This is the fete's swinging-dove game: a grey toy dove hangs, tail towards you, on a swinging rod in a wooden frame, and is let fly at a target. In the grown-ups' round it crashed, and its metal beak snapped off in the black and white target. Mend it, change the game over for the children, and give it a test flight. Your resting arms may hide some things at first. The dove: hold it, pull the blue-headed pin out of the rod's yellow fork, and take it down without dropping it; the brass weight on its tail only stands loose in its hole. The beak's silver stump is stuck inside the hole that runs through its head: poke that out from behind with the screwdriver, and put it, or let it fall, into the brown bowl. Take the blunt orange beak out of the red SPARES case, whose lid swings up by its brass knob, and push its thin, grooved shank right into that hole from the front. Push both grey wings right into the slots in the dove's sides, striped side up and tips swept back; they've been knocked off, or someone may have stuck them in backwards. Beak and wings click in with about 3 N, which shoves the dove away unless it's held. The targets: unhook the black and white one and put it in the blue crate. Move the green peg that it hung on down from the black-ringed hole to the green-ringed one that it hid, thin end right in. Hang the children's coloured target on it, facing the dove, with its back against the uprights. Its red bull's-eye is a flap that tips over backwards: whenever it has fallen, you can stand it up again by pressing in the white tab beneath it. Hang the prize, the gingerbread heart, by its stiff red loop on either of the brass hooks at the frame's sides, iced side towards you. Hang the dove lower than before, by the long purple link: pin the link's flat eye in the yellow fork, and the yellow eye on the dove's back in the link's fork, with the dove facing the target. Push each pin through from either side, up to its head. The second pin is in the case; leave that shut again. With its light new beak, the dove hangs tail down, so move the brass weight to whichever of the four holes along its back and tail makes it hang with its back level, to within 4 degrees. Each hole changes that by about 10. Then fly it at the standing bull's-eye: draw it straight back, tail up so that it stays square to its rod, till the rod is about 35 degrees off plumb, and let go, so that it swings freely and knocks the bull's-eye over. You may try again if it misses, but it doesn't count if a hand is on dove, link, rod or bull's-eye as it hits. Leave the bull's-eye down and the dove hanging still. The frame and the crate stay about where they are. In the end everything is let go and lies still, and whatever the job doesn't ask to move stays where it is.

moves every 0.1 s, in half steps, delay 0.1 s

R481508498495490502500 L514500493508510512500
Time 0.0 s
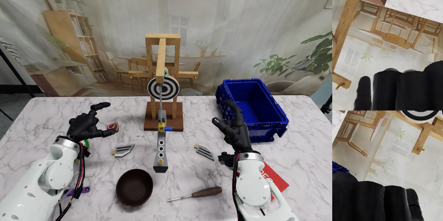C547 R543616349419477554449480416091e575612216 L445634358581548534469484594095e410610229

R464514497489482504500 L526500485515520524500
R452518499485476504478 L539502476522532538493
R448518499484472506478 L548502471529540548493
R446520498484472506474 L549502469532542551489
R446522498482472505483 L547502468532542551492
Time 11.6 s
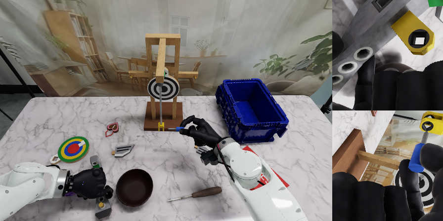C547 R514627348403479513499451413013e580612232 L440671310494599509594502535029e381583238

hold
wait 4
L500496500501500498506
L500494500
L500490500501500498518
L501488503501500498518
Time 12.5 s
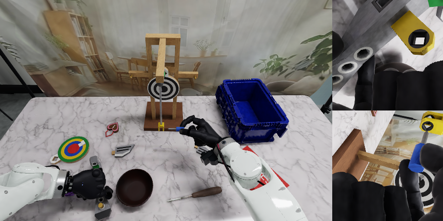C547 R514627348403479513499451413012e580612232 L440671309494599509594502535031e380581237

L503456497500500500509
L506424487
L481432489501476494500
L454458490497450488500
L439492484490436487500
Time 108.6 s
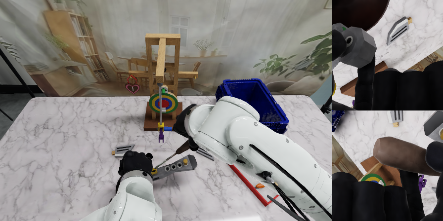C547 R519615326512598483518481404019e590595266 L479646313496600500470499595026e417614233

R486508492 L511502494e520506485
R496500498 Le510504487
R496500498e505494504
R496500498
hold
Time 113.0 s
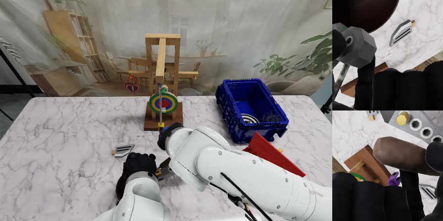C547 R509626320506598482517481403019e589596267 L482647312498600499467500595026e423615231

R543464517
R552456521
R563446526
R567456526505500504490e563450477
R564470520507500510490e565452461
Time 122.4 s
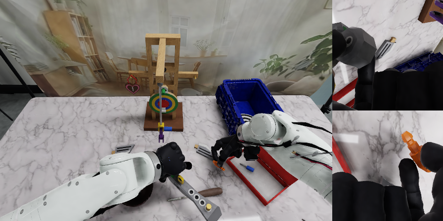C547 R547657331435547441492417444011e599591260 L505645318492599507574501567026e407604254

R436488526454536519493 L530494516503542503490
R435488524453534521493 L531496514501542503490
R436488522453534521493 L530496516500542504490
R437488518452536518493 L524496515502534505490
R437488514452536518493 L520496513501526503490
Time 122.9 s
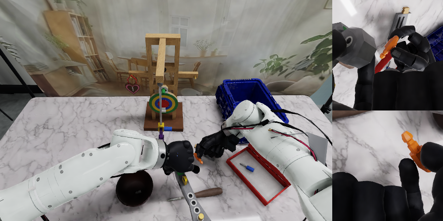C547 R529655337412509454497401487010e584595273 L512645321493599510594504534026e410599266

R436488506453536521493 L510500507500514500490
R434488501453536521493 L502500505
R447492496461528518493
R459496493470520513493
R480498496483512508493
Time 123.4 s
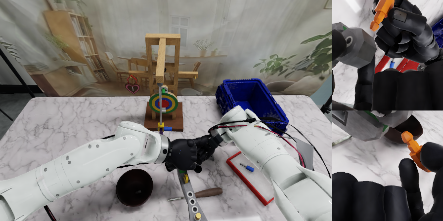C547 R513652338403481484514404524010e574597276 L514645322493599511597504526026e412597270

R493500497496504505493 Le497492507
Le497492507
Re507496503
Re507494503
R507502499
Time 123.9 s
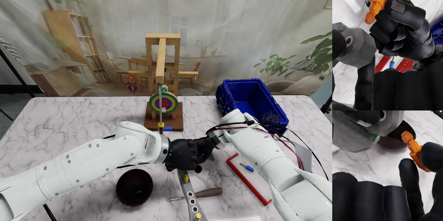C547 R511652337403477488518406528010e573598276 L514645322493599511597504526026e411596271

R504498502
R502498501
R501496503
hold
R503496499
R504498495
R508500492503502499494
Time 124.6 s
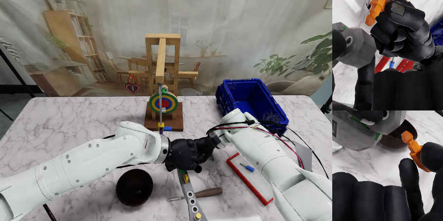C547 R511652337403478488518406528010e574598275 L514645322493599511597504526026e411596271

R508500492
R505496489
R503494488
R504494491
R504494491e521496492
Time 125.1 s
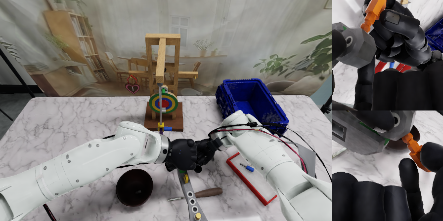C547 R513651335403479488517405527010e577599272 L514645322493599511597504526026e411596271

R505494489e524496491
R506498487
R503496488
R504494486
R505496489
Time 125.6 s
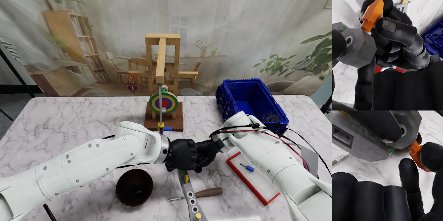C547 R513650332403479488517405527010e580599270 L514645322493599511597504526026e411596271

R502496490
R502496490
R504494486
R504494486
R503496488
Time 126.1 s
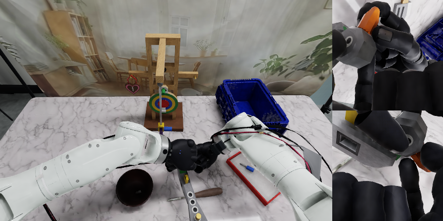C547 R514649330403479489517405527010e583599267 L514645322493599511597504525026e411596271

R502496486e518494493 L498502504
R501496487e515494496 L498502505
R500498491 L495502506
R498498495 L493502510
R498498495 L493502510
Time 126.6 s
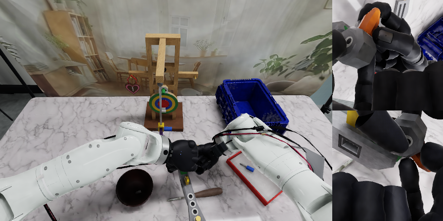C547 R515648329403480489517405526010e585599266 L515644321494599510597503525026e411596271

R498498495 L494502508
R498498495 L494502508
R498498495 L493502510
R498498495 L493502510
R498498495 L494500508
R498498495 L494502508
R498498495 L493502510
R498498495 L493502510
R498498495 L494502508
R498498495 L494502508
R498498495 L493502510
R498498495 L493502510
R498498495 L494502508
R498498495499498502514 L468502512
R498498495499498502507 L443504516
R502500496500500500515 L404506525501498503490
R503500497500500500513 L385500521497502501490
R498512525500500500508 L382494515
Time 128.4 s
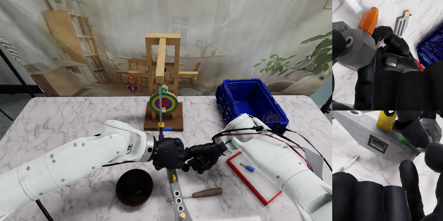C547 R514648328403479489517405527020e585599267 L502645323494599510597504524026e403592268

R492522553 L383490518497500501490
R525510546514502484500 L384490514
R567500526526504470500 L381492517497502501490
R594496505538504460500 L379494516e452444481
R597498488543504453500 L380496519497500501490e460446482
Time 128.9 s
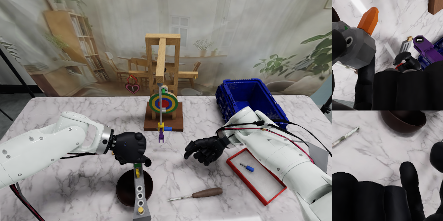C547 R523652337401496489502401514025e587596268 L472643327494600508598504522026e388581262

R597500484546502450500 L381506517
R593506482547502449500e567480418 L383514518497502501490
R590512481547502449500 L390534517496502500490
R584518478545502448500 L396550522496500500490
R580524479545504448500 L425558515
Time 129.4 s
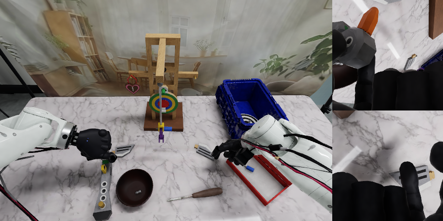C547 R550654336411546503455415473025e604593248 L443647331495600506598504519026e383573259

R578526478545504448500 L458556512496500500490
R579530476545504448500 L488532503
R579532476544504450500 L499510502
R577534475542504449500 L504498502
R580536477542506449500
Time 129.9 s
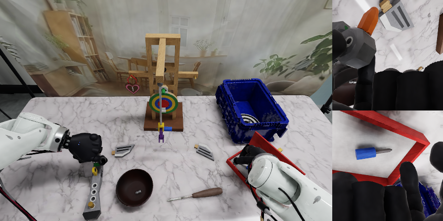C547 R572660333445576536421467448025e605595228 L435656333494600504598505519026e385575262

R568532480533504460500
R557528480525504469500 L505500498
R533514490514502484500e476516474 L505500498
R510512491e486508487
R503502499
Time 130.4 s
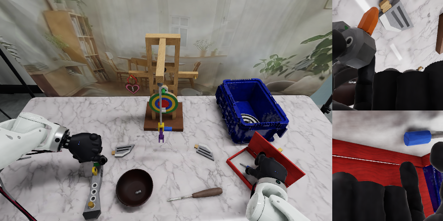C547 R586665331468577556416504446025e598599218 L435656333494600504598505519026e385575262

hold
hold
L503510499
L500520500
L499526497
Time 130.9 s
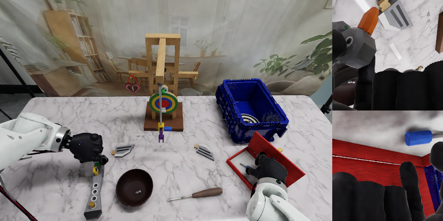C547 R586665331468577556416504447025e598600217 L436656334495600504598504519026e386575263

L497520497
L499520497
L496524498
L497526497
L497524497
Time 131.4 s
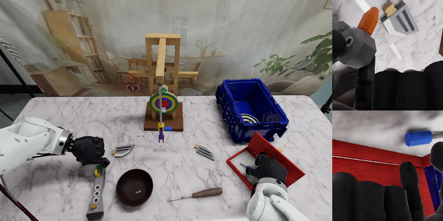C547 R586665330468577556416504446025e598600217 L436662334495600504598504519026e387578264

L499514497
L497510497
L497508497
L498506495
L500500500500500500490
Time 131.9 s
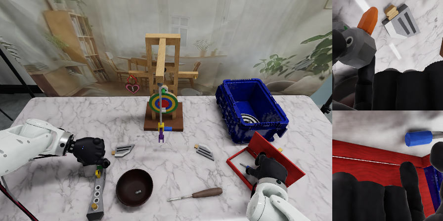C547 R586665330468577556416504446025e598600217 L436663334495600504598504519026e388578265

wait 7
R501500498508500506500 L500498500500500500505
R501500498517500512500 L500494500
R506504496508502506500 L500492500500500500514
R505502498 L497492501500500500512
L500468496500500500509
L501442492500500500506
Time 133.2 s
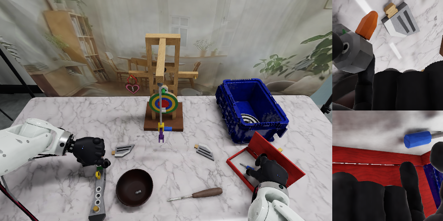C547 R586665330465571561415503447025e596601215 L436661333495600504598504519032e387578263

L504450471506500501505
L506470448509502500500
L509504412509504500508
Re492506494 L512524400511502500507
Re490506493 L512534389511504500508
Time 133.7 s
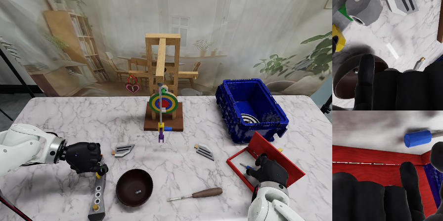C547 R586665330465571561415504447025e596601215 L438654322496599512598502518041e379571252

L512532389511504500506
L508526407506502501500
L506522424504502500500
L503512460
L499506482
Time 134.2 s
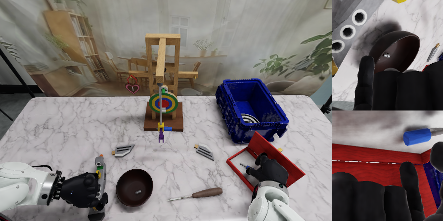C547 R586665330465571561415504447025e595601214 L440661301497598521599500516046e374565241

hold
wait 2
R501510503
R502520505
R504522506
R502516505
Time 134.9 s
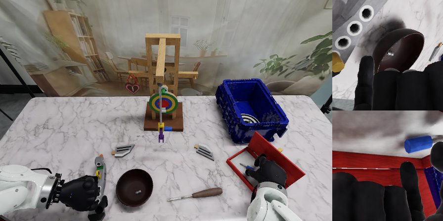C547 R586668331464571561415503447025e594602215 L440661300496598521599500516046e374564240

R502516505503502499494
R502518505503502499494
R502522505
R502518505
R502510505
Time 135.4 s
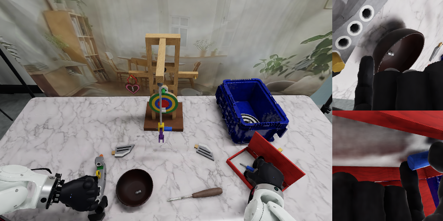C547 R586672331465571562415504448022e591605216 L440661300496598521599500516046e374564240

R501504503
R502504501
R503504499
R501504498
R500500500
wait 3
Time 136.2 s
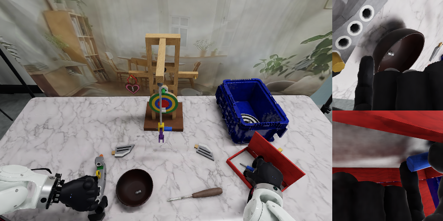C547 R586673332465571562415504448022e590605217 L440661300496598521599500516046e374564240

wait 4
R502500501500500500493
R502500501500500500493
R504500502500500500484
R504502500500500500486
R503502499500500500489
R503502499500500500489
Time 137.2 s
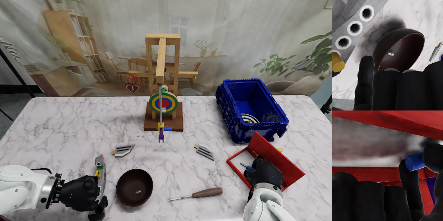C547 R586672332465570562415504447014e591605217 L440661300496598521599500516046e374565241

R503502499500500500489
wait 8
L499512506
L498526514
L499532517499502502495
L500530520499502502495
L502530521498500499495
L500530520497500501500
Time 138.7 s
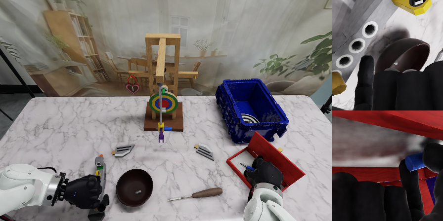C547 R586672332465570562415504447014e591605217 L440667304496598520599501515044e376569243

L499518513499500502460
L501506507500500500461
L501500503500500500477
L501500503500500500477
L501500503500500500477
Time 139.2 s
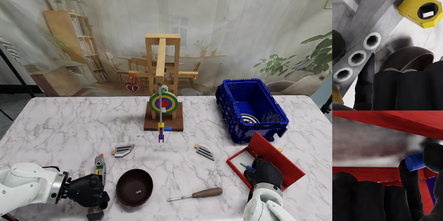C547 R586672332465570562415504447014e591605217 L440670305495598519599502515027e377572245

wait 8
R503484499 L500482500
R503466499 L500464500
R486446502494498504490 L528452521503504499490
R472438505488496508490 L556450540503506499490
R433446518475488517490 L570434555503510497490
R404464525460480526490 L566422562502510496490
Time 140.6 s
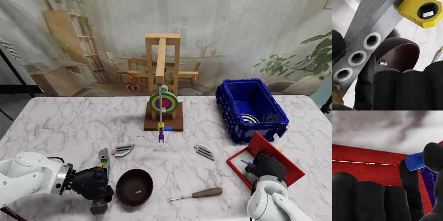C547 R583664332461575554416494446014e597600219 L446662310494598519599503512027e378572248

R389460534457478529490 L570426568504510495490
R392460535457478527490e516488601 L577434567504510495490
R392460537457478527490e500492609 L589466555502510496490
R396464537457480527490 L600492551503508497490
R399464540457480527490 L604518537501506498490
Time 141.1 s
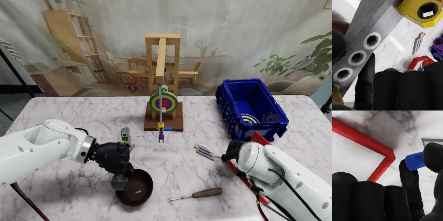C547 R555658337434574509434448445014e602596242 L465649324498598520600501504027e385577260

R398468538456480526490 L603532528501506498490
R400468539456480526490 L602544521
R399472536456480526490 L601548519498504499490
R403474536456482526490 L581542514
R403476536454482525490 L562532512
